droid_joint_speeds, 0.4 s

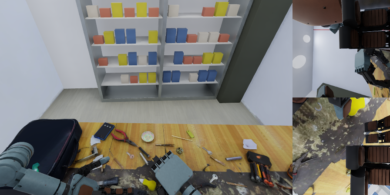R joints 129 -77 -14 110 126 69 72, 316 -61 48, 15 -13 -98, -97 -22 -12, 51, tips -73 -70 110, -83 -130 118, -61 -145 115, -14 -81 61, 5 -92 52. L joints -133 -44 -25 119 -81 -57 26, 256 104 188, 22 -76 61, -39 -64 -66, 146, tips -82 47 121, -118 210 87, -92 222 82, -12 82 61, 8 92 53. Torso joints 136. Base. Camera 56 2 664, 79 0 -61, -1 -100 0

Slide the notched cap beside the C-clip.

[0.01, -0.59, 0.07, -1.13, -0.33, 0.04, 0.60, 0.69, 0.000, -0.005, -0.004, 0.004, 0.009, -0.002, 0.006, 0.013, -0.002, 0.000, 0.000, 0.000, 0.000, 0.000, 0.000, 0.00, 0.00, 0.00, 0.00, 0.00, 0.00, 0.00, 0.00, 0.000, 0.000, 0.000, 0.000, 0.000, 0.000, 0.000, 0.000, 0.000, 0.000, 0.000, 0.000, 0.000, 0.000, 0.000, 0.000, 0.000, 0.000, 0.000]
